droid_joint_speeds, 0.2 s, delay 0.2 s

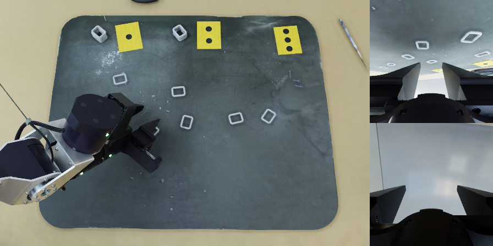R joints 22 2 0 3 32 -8, 233 -359 174, 98 -19 2, 19 97 -12, 88. L joints -52 90 32 17 -8 -7, 252 62 40, 57 -50 -65, 66 75 0, 36. Camera -7 -5 706, 35 0 -94, -1 -100 -1

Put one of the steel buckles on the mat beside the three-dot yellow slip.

[0.00, 0.00, 0.00, 0.00, 0.00, 0.00, 0.00, -0.10, -0.04, -0.10, 0.05, -0.07, -0.07, 0.59]
